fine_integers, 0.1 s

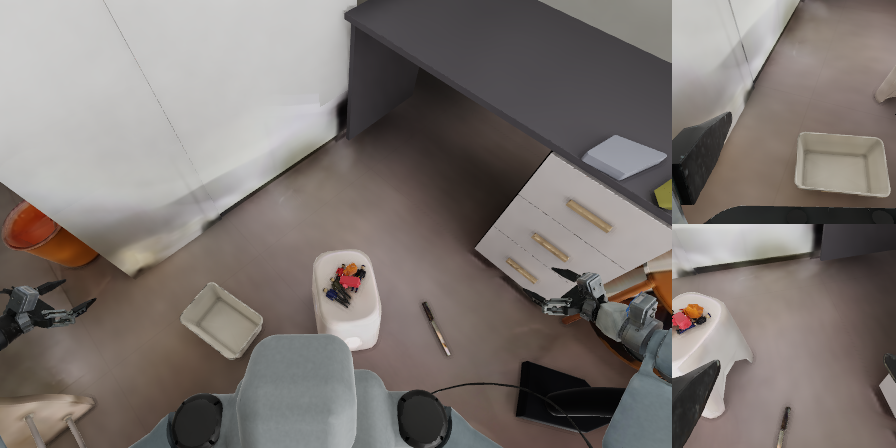R 305 -560 698, 72 43 -55, 52 -85 2, 101. L 294 580 688, 73 -39 -56, -48 -88 0, 101. Camera -6 -44 1542, 49 -1 -87, -1 -100 1
30457,-55979,69824,-24728,-7063,-13364,10140,29434,58032,68787,25096,-6377,13378,10140

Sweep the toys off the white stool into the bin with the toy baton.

30387,-55892,68848,-24728,-7063,-13364,10140,29368,57768,68069,25096,-6377,13378,10140
